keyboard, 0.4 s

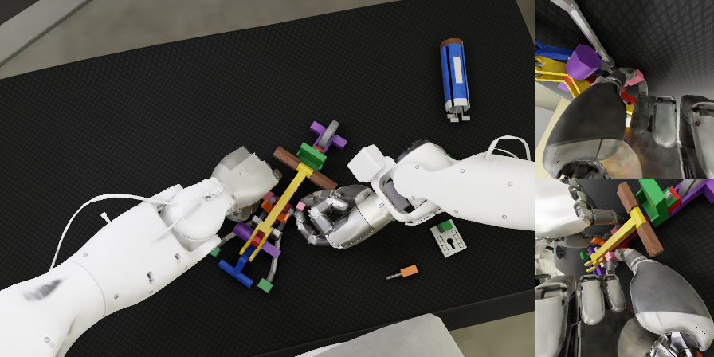R 59 866 177, -78 49 40, 46 1 89, 9, tips -38 -88 191, -37 -104 192, -20 -77 100, 0 -78 94, 18 -84 82. L -13 916 218, 10 99 13, 49 -16 86, 15, tips -41 84 191, -41 109 192, -22 77 101, -3 78 96, 16 84 85. Camera 940, 0 97 26, 100 0 0

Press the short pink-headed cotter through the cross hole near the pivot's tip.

R> a3 f4 s2 k5 e3 j1 x9 L> x15
